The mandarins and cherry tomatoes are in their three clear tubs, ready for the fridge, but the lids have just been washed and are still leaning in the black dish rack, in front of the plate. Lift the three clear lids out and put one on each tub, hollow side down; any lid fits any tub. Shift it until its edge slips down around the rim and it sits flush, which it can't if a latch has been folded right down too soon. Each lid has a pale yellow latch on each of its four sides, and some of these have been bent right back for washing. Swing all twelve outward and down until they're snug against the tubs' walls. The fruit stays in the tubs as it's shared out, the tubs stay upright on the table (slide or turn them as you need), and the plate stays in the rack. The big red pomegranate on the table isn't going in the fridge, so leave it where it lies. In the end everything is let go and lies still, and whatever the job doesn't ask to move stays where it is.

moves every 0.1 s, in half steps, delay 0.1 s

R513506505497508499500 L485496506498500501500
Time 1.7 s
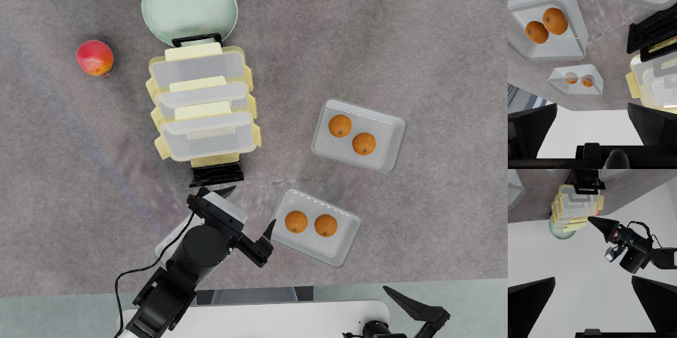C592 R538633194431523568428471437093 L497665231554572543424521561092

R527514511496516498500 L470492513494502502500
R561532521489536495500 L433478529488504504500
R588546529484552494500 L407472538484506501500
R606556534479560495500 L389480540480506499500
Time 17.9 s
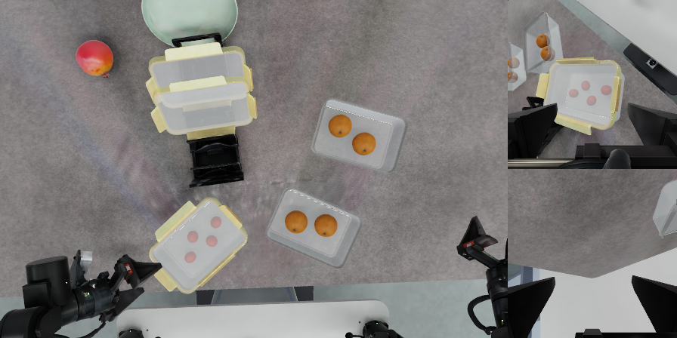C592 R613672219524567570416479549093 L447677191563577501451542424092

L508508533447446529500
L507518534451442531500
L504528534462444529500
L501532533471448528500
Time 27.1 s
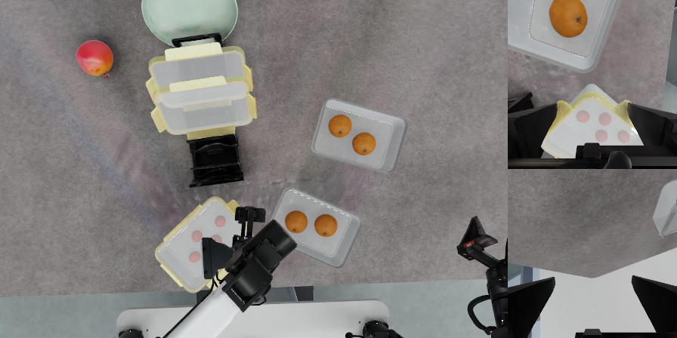C592 R613672219524567570416479549093 L495695206496600500493500400092

L478546508
L472538512
L470534506
L471532496
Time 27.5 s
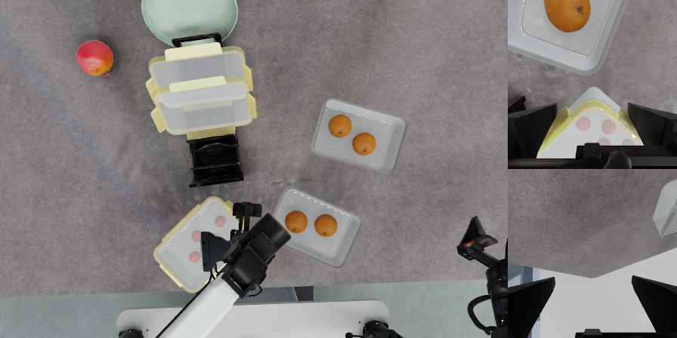C592 R613672219524567570416479549093 L493702207496600499494499400092

L473524492
L475516493
L479510495
L481506496499500506500
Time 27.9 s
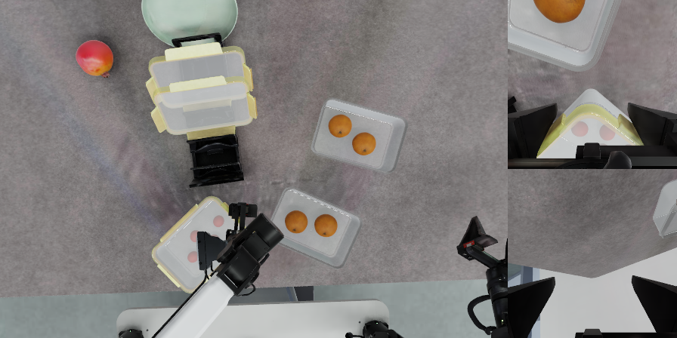C592 R613672219524567570416479549093 L490705205497600499494499400092

L484502499499500506500
L484502499500500507500
L484502499500500507500
L484502499500500507500
L484502499500502507500
L484502499500502507500
L484502499500500507500
L484502499500500507500
L484502499500500507500
L484502499500502507500
L484502499500502507500
L486502497
L486502497
L486502497
L486502497
L486502497
L486502497
L486502497
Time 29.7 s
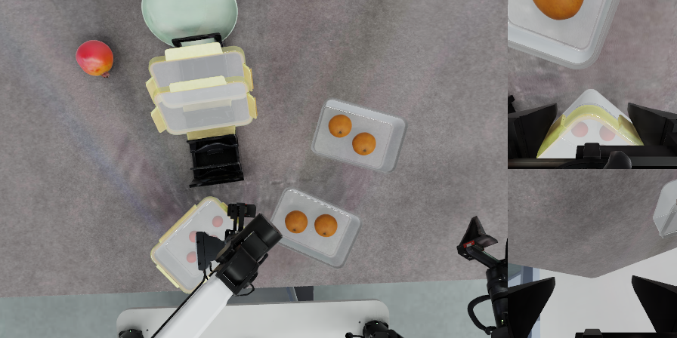C592 R613672219524567570416479549093 L490706205496600500494499400092

L490502500
L494500499
hold
hold
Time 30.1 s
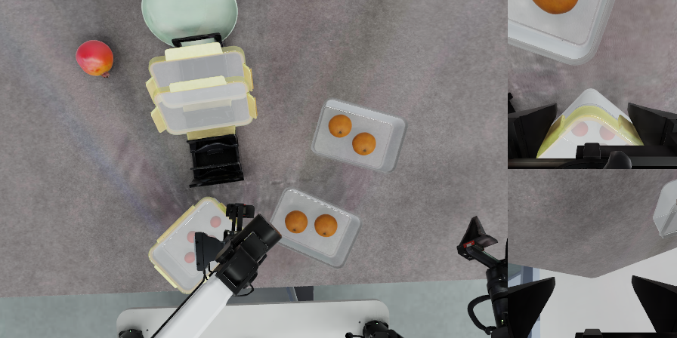C592 R613672219524567570416479549093 L489706205494600500493499400092

hold
R484500509503492501500 L502496499
R468502517504486502500 L504492499
R431506538506470505500 L516476501
R400512552510458508500 L526462502
R380514561512450511500 L522440500
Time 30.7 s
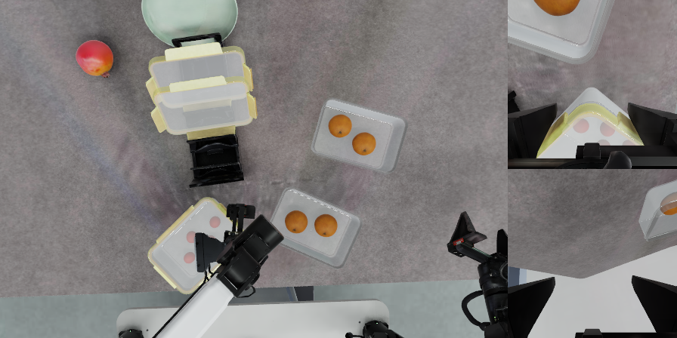C592 R602672225511565575410475535093 L490701206494600500493500400092

R375512565512448511500 L514422495
R375510565512448511500 L481422494499512496500
R375510562511450512500 L453432491500526493500
R375508562509450513500 L416446490505544489500
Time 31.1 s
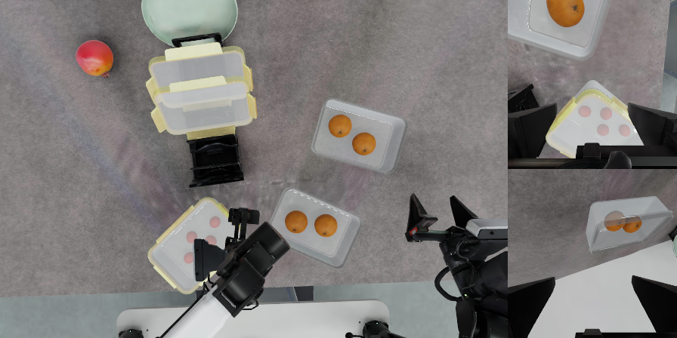C592 R578675237481560578405467502093 L487687205495600501487500401092

R373506563510450515500 L394458488510556486500
R375500565512452514500 L385464492515560487500
R375502565512454514500 L388464497519562489500
R376500564510456515500 L391464497522558492500
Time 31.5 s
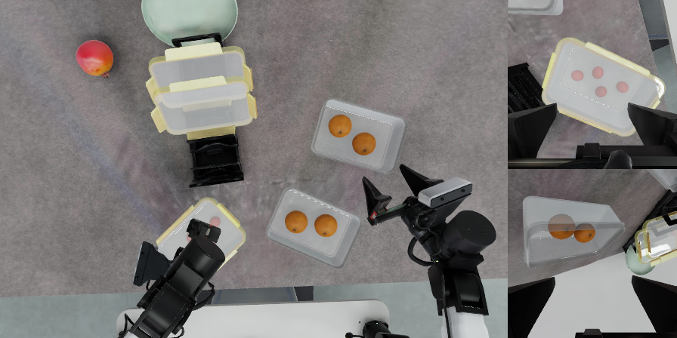C592 R554677248453553570413460472093 L463680202501600508456508411092

R375502562510456515500 L393464496522554497500
R376502559509458516500 L412470500522544500500
R376504559507458514500 L428474501520536501500
R377506558505460514500 L456482504514524500500
